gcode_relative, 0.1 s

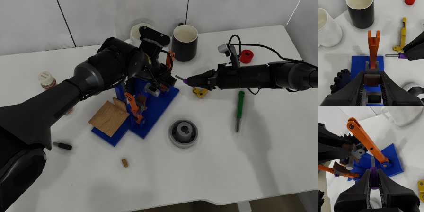R 435 -115 109, 28 88 -39, 58 -47 -67, 10. L 444 -18 142, 44 -35 -83, -62 -79 0, 24. Camera 24 15 687, 50 -4 -86, -8 -100 0

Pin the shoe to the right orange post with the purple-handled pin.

T1 G91 G1 X0.0 Y0.0 Z0.0 A0.0 B0.0 C0.0 S0.0
T2 G91 G1 X-0.2 Y0.3 Z-0.1 A0.0 B0.0 C0.0 S0.0
